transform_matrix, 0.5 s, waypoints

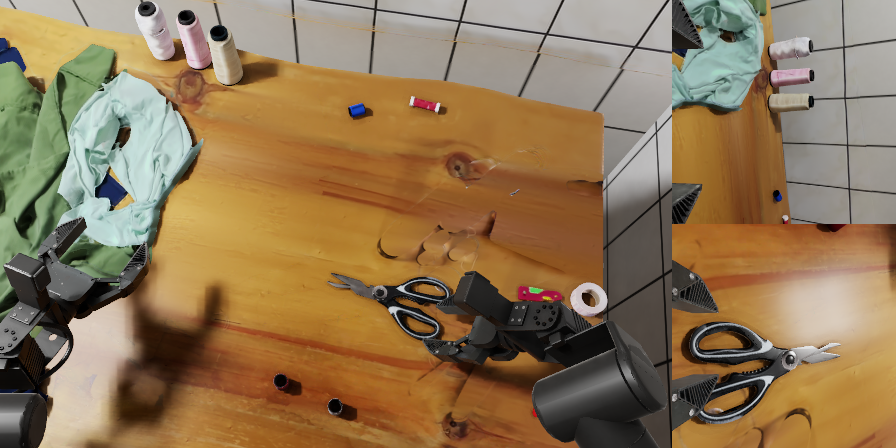R 409 -184 39, 17 55 -82, 95 -30 0, 59. L 480 337 125, 94 -24 -26, -25 -97 -3, 108. Camera 150 -49 949, 41 5 -91, 12 -99 0
right matrix: 0.245 0.954 0.174 0.409 0.783 -0.300 0.545 -0.184 0.572 0.002 -0.820 0.039; gripper: 0.059
left matrix: 0.244 -0.253 0.936 0.480 -0.093 -0.967 -0.238 0.337 0.965 -0.029 -0.260 0.125; gripper: 0.108

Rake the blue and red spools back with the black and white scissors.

right matrix: 0.243 0.956 0.163 0.413 0.785 -0.292 0.547 -0.167 0.570 -0.005 -0.821 0.016; gripper: 0.056
